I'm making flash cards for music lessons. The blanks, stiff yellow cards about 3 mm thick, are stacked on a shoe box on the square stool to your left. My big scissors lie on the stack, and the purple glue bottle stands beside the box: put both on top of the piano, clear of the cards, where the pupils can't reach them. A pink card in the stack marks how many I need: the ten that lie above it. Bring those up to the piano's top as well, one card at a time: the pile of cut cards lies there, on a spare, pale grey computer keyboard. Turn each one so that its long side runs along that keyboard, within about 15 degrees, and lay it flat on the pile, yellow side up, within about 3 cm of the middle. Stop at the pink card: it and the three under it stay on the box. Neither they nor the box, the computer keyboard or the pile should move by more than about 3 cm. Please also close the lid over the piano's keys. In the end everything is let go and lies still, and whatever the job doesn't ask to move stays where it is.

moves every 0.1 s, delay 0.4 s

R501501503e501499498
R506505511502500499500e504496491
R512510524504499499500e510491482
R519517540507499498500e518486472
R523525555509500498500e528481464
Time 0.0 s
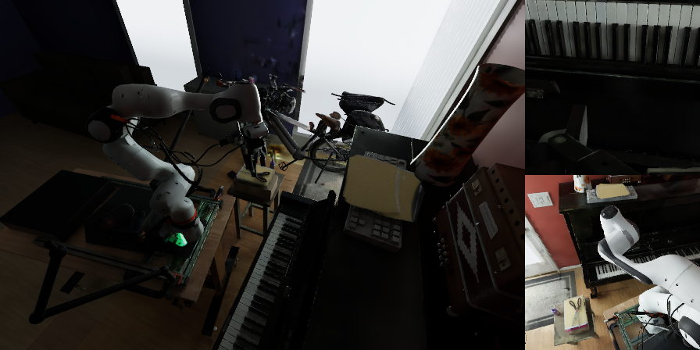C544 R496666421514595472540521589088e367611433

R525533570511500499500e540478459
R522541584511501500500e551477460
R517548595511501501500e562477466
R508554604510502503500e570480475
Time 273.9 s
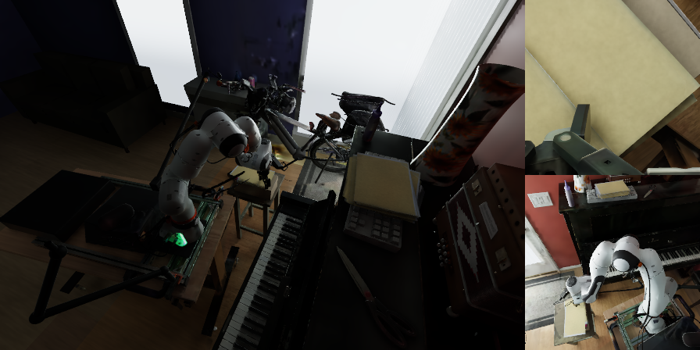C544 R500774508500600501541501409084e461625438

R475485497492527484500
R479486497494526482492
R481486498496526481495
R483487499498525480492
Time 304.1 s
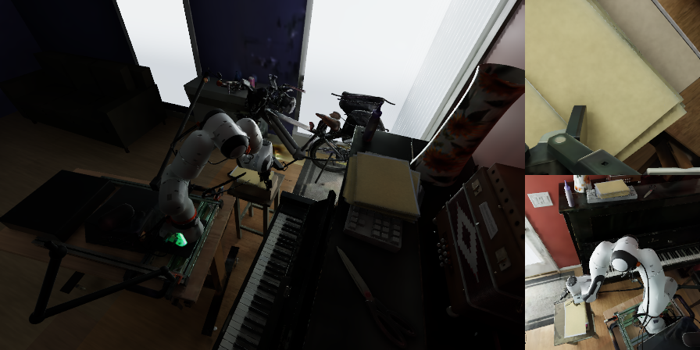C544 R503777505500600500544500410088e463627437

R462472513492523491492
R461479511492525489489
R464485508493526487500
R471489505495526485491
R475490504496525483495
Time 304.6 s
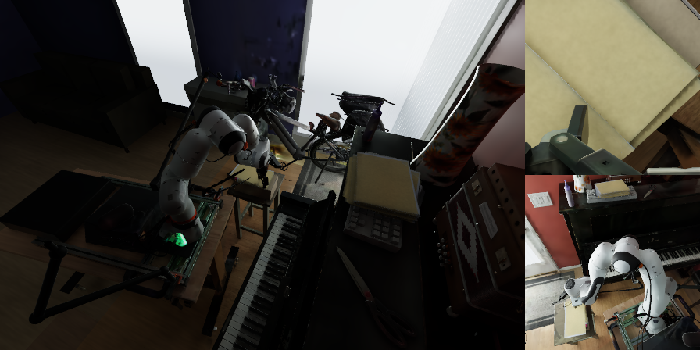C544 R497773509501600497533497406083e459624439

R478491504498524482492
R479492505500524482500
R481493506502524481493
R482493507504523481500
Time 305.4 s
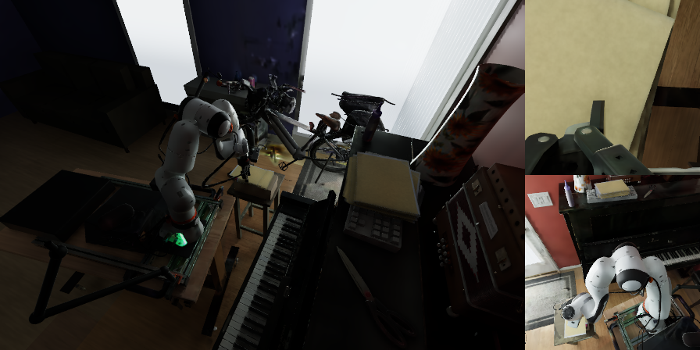C544 R475769515519597484483487402065e442617452

R485489512514520481494
R486488513515519482500
R486487514517518482500
R485487515518518483500
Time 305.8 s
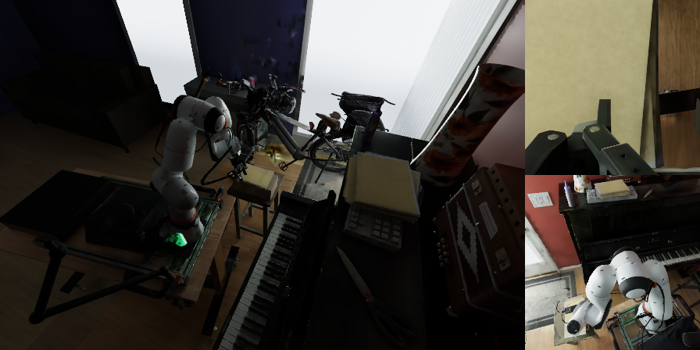C544 R469769518531594484461498408057e436617456

R485488516520517484500
R484488517521516486500
R484489517522515487500
R484489518523514487500
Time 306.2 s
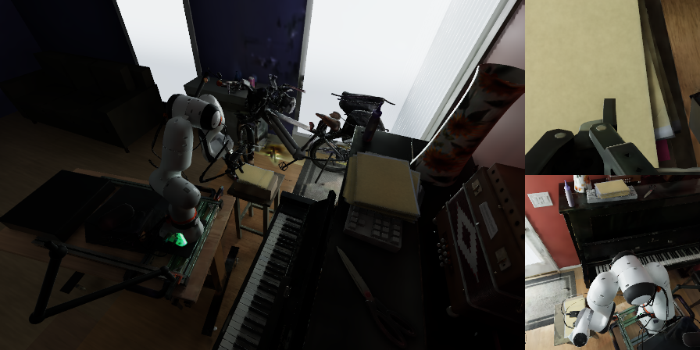C544 R463767522543589489445516418053e431616458

R483489518525514489500
R482490519526513490500
R481495520526512492500
R480500520527511493500
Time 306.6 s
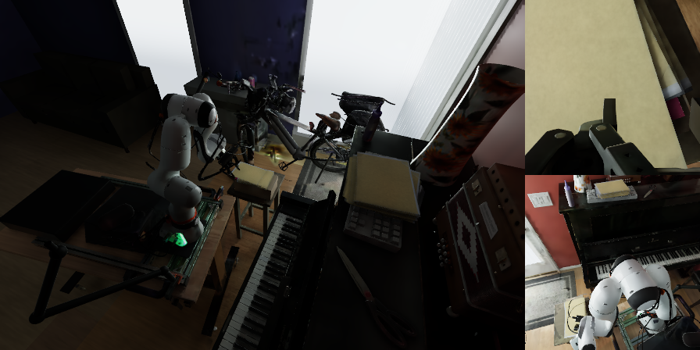C544 R457765526553585497436538433053e426615460

R478514519526510494500
R478525518524509496500
R479532516520507498500
R488534515515504495500
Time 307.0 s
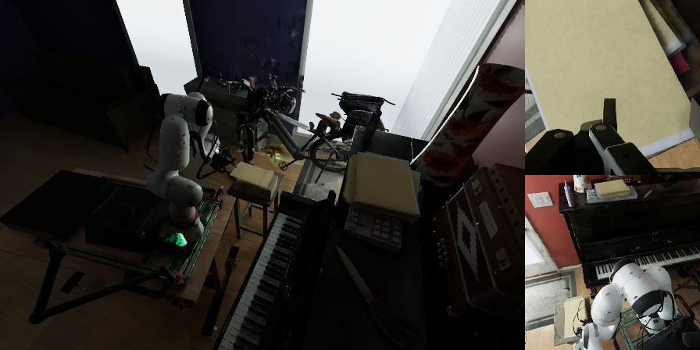C544 R451764532561579508433557453053e422616462

R496531515511501493500
R500525515509500493500
R504519515508499492500
R508512515507499492500
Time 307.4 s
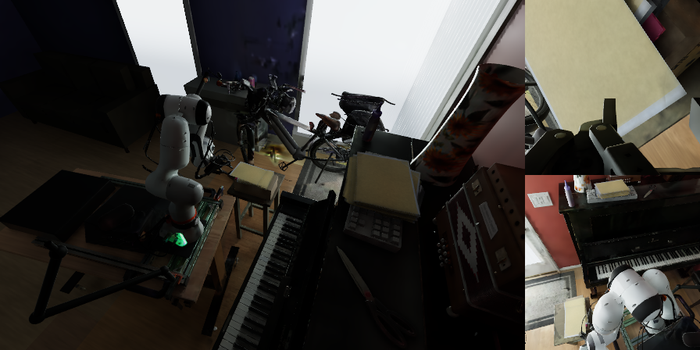C544 R445768534566573518432568472053e419619466

R508509514506499493500
R508506514506498494500
R508505513506498495500
R509504513506498495500
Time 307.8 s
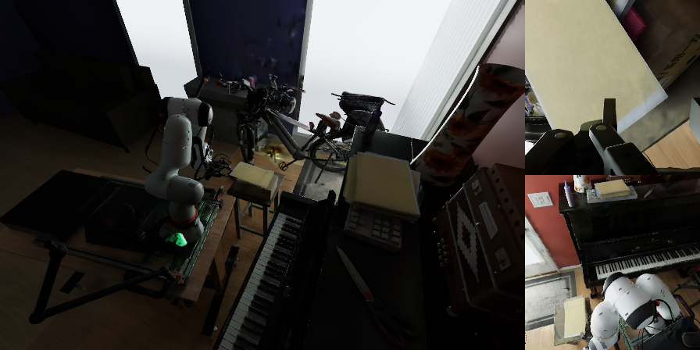C544 R445774535572566521438575477053e419624473

R509504512505498495500
R506504512505498496500
R503505511504498498500
R500506511504498499500
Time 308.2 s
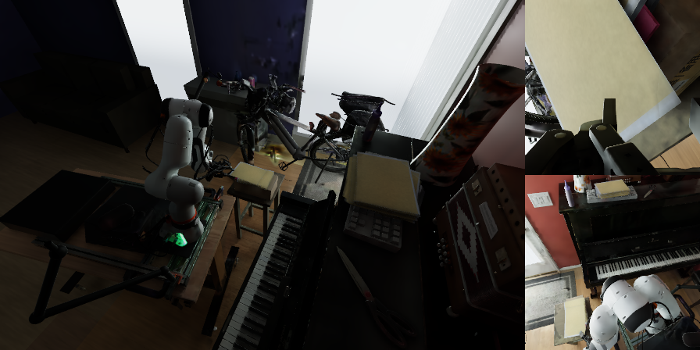C544 R448775536576561522442579479053e418627475

R499505510504498499500
R499505510504497499500
R499505509504497499500
R499505507503498500500
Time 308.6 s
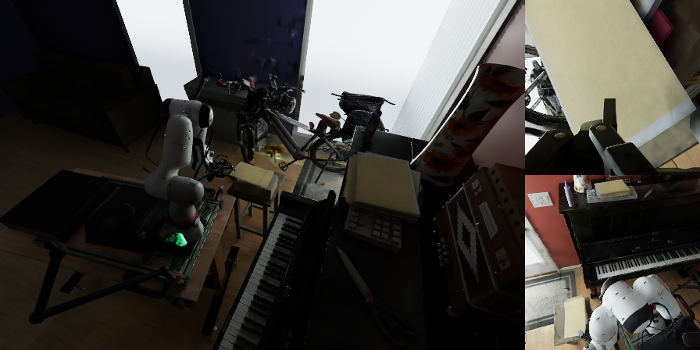C544 R450774536578558522445581480053e418628476

R499504505
R500502503
R500501502
hold
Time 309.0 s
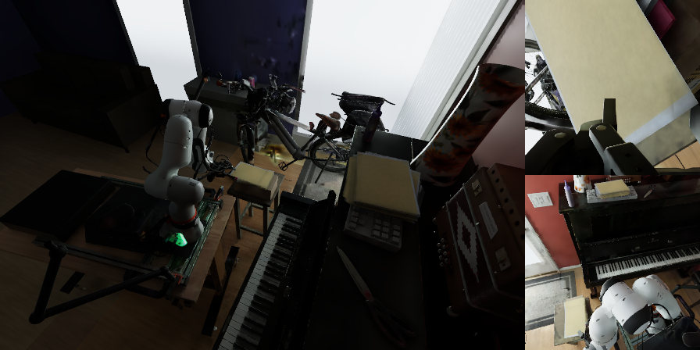C544 R450775538578557525446582481053e418628477

hold
hold
hold
R505499502501500498500
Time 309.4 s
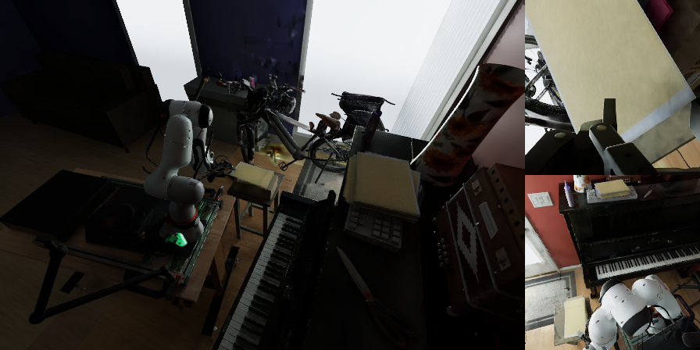C544 R450776539578557526446582482053e417629478

R511498505502500495500
R514497505502500492500
R515496505503500490500
R508494503503500490488
R502491501503500490488
R499485501504500487476
R500480501505500485486
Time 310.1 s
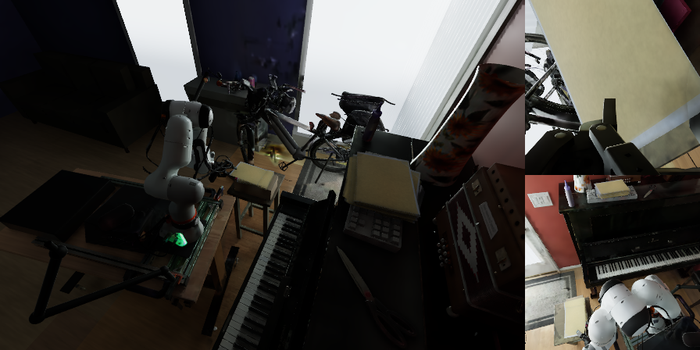C544 R453775540580553527449585483053e417630479

R502477500505501483471
R505476499505501483481
R510475499505502484473
R514474500504502486479
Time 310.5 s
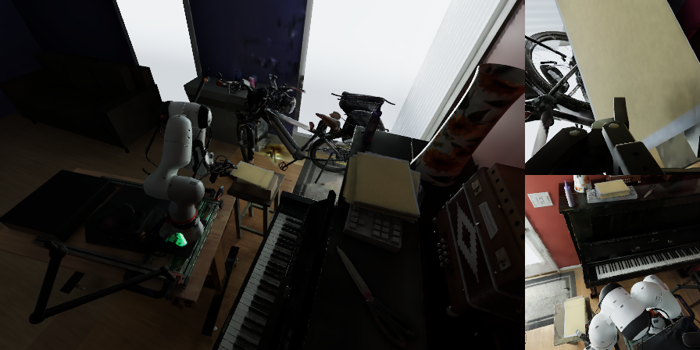C544 R454772541585544529459590486036e415632480

R517467501503502489489
R519461502502502492500
R521452503501502495500
R522442504500501497500
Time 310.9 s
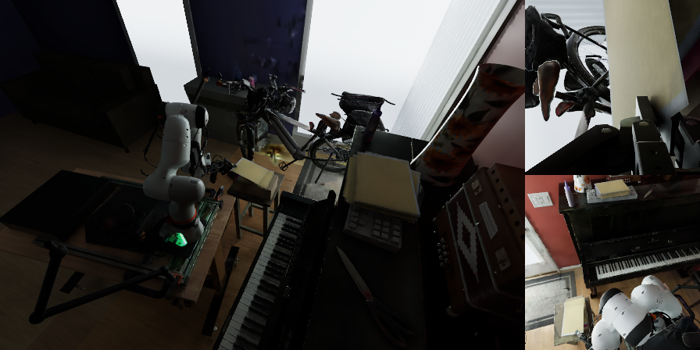C544 R456765542590528532474596491008e410633482

R517452501
R511467495
R505484491497500500496
R502494490496500501496
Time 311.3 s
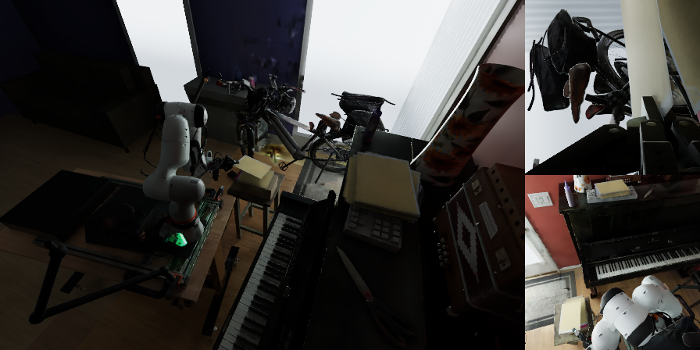C544 R461756544593519532481598496004e410632481

R501497492496500501496
R501497493496500501496
R501496495497500501496
R501496496
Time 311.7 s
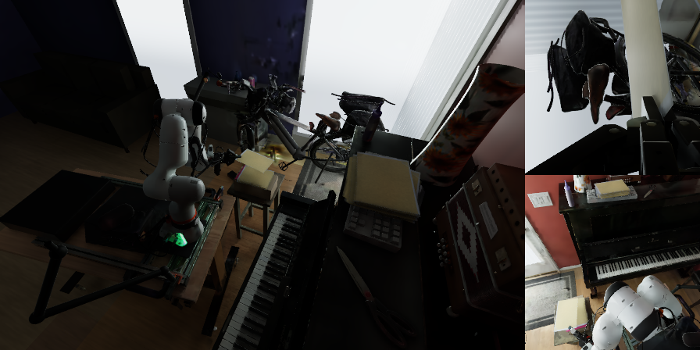C544 R464747546593517531483598497004e411626476

R500497498
hold
hold
hold
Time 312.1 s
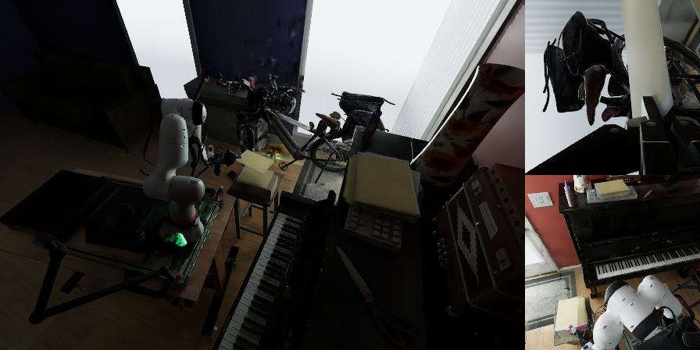C544 R464747544593518531483598495004e411625475

hold
hold
hold
hold
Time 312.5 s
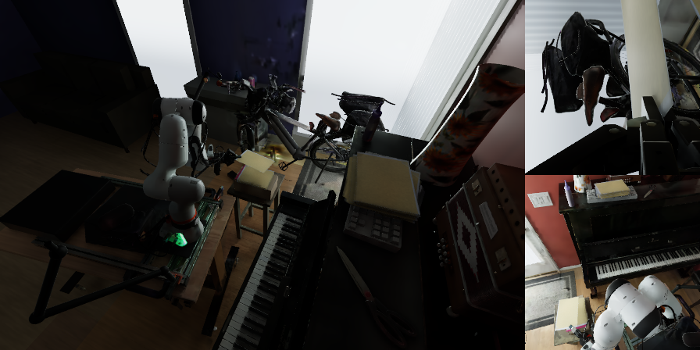C544 R464746544593519531482598494004e412624474

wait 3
R512487484500505499496
R523472467500510499496
R533457452500515499496
R537444444500516498496
R538438441500517498496
R537437438500517498496
R536438437500517498496
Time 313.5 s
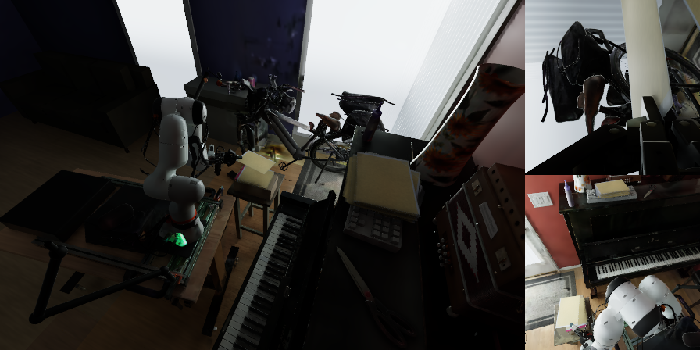C544 R468744540595519526482598495004e412622472

R535440437500517498496
R534442437500517498496
R533442438500517498496
R533442438500517498496
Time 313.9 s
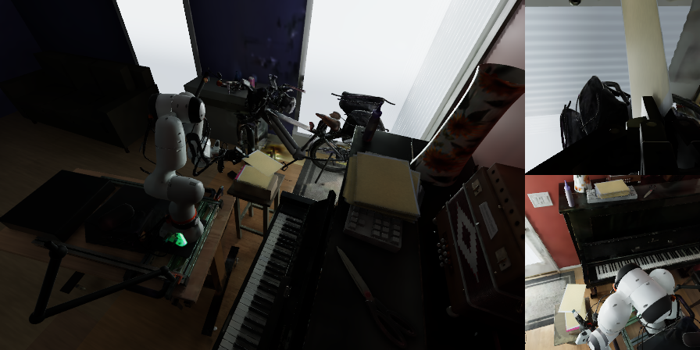C544 R480729525598518510482598498004e414613459

R533442437500517498496
R533442437500517498496
R533443437500518498496
R532442439500518499496
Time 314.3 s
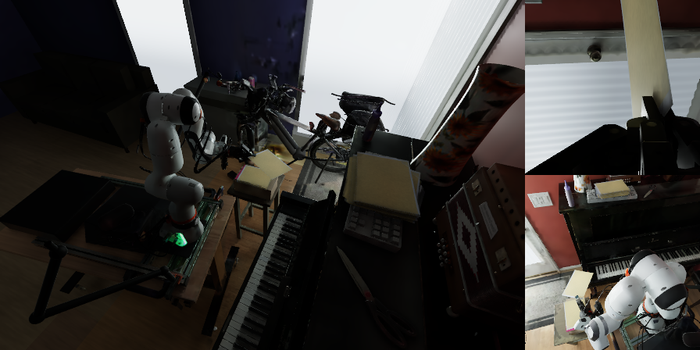C544 R491714509598516493484599501004e414605444

R531442441500518499496
R530439445500519499496
R529437448500520500496
R529434454500520500496
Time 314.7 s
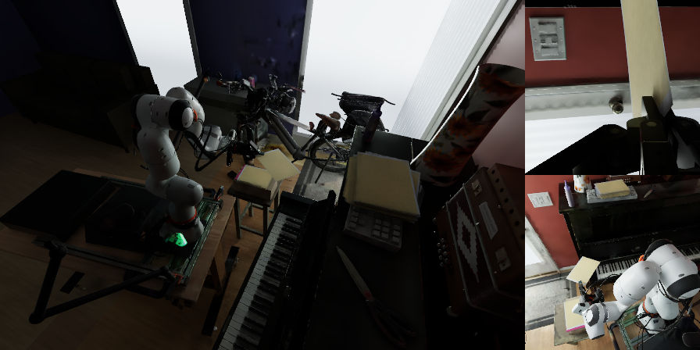C544 R503698492596514477486599503004e412601430

R530432460500521500496
R530431463500521501496
R530432466500522501496
R530433468500522501496
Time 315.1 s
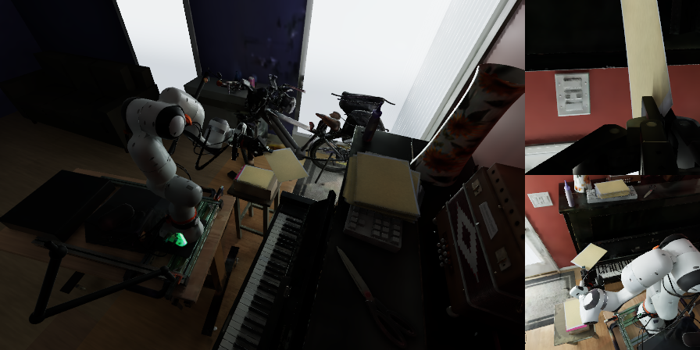C544 R514681477591513460488599506004e409600419

R530434469500522502496
R531435470500522502496
R532436471500522502496
R533437473500523502496
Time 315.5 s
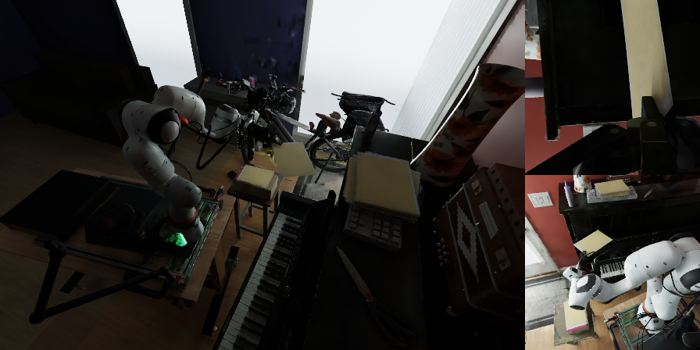C544 R523660465581512443490599508004e408600414

R533438474500523502496
R534439476500523502496
R535439477501523502496
R537442475501523502496
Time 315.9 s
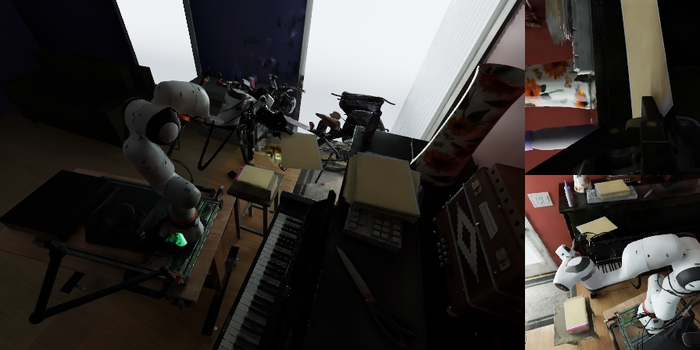C544 R532638454569512429492599510004e409600416

R539445473501522502496
R539459474502518502496
R537471476502513502496
R534480477502510502496
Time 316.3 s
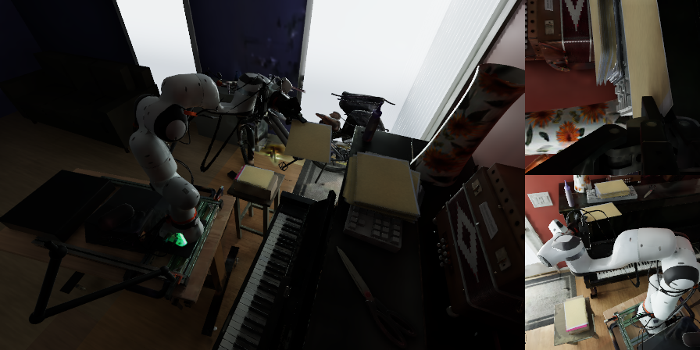C544 R542618444554512417494599511004e416600422

R526487486502507502496
R529492485503504501496
R532496482503502501496
R536497476503500501496
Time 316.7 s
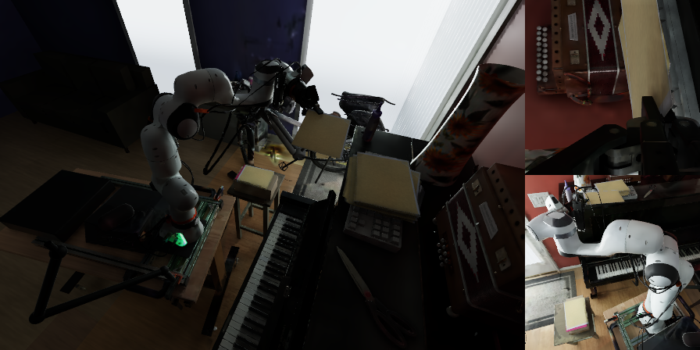C544 R552604433541512410495599511004e425603429

R531498480503500501496
R531499479503499501496
R533501479503499501496
R536501476503498501496
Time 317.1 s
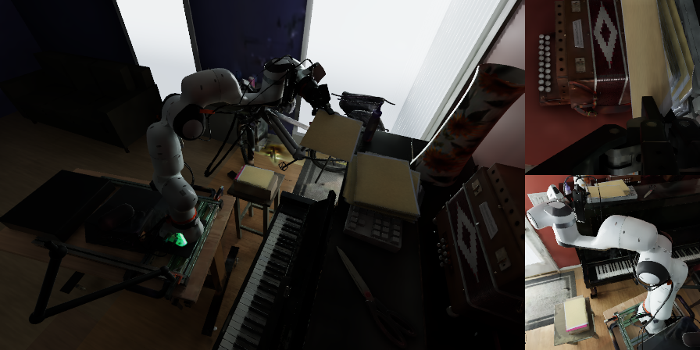C544 R560600425537514408495599513004e430605431

R531502481503499501496
R532501480502499501496
R534501479502498501496
R538501476503498501496
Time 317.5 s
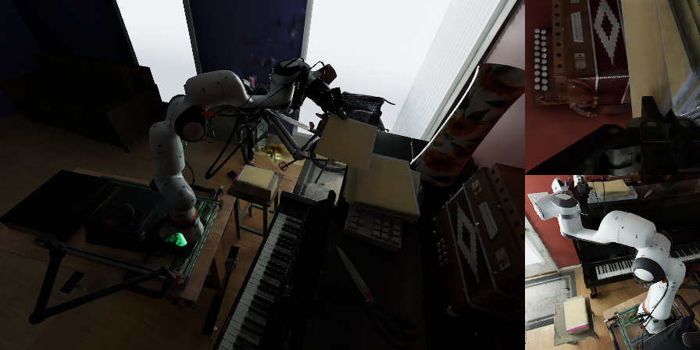C544 R568600416538515409494599514004e433606430

R532501481503498501496
R533501480502498501496
R535500480502498501496
R538501476502498501496
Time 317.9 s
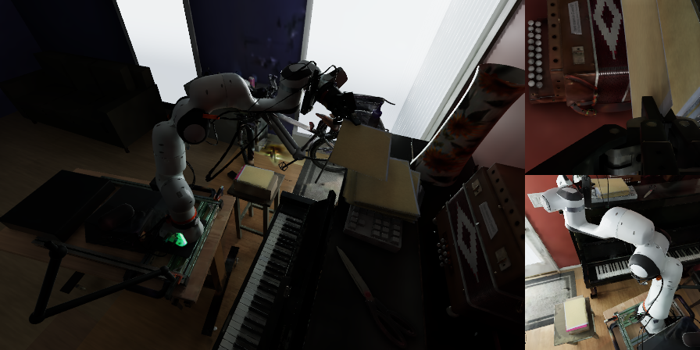C544 R576600407540517410493599515004e437607430

R534500481
R525508490
R517515501
R511521508
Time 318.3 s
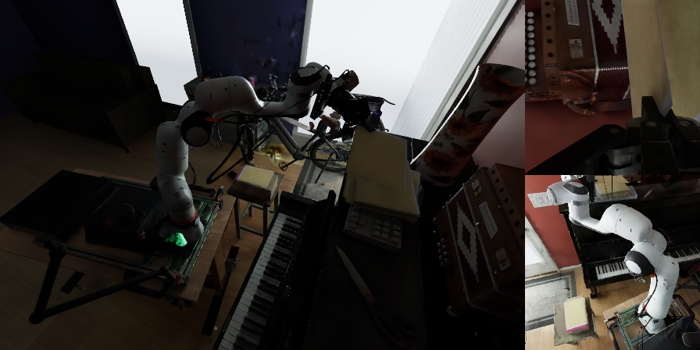C544 R584600398542519411492598517004e442609429

R508524509500499499496
R506524508
R504523507
R504514505502498505514
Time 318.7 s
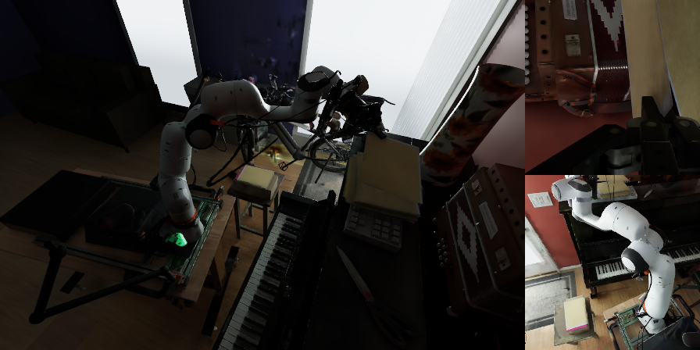C544 R590601392542519411490598517004e446611428

R504507504503497512514
R505504503506495518526
R507503503507494522517
R510503503508493523518
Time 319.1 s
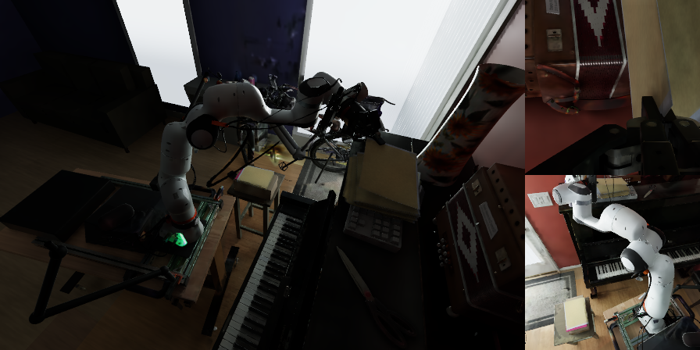C544 R591608393542520412489598517004e447612428

R513506505507493524513
R512507507506494521508
R510507510505495519500
R503507517503497513500
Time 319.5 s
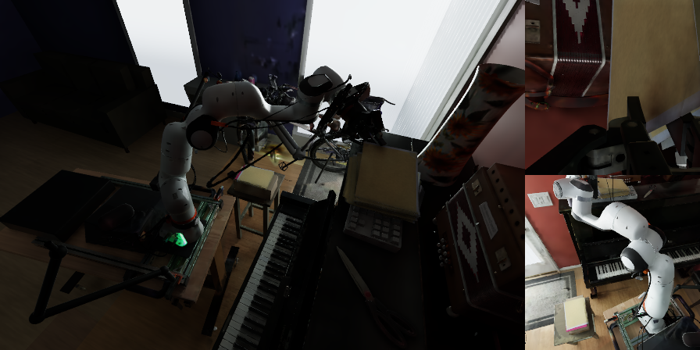C544 R591609392542532415471593521027e447612428

R497506524502499508500
R490504531502500504510
R485501536502501503510
R474497536502500500524
